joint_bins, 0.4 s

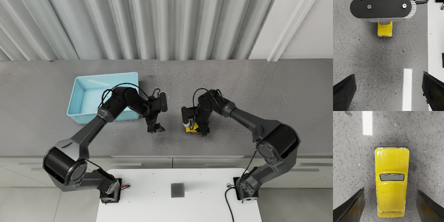R joints 36 92 -67 2 67 -54, 238 -105 37, 3 2 -100, 100 3 3, 67. L joints -33 76 -70 -26 68 62, 213 67 140, 8 -49 -87, -100 -7 -6, 85. Camera -169 30 781, 55 2 -83, 0 -100 -2

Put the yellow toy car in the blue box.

52 76 156 153 129 110 174 93 171 94 135 113 103 218
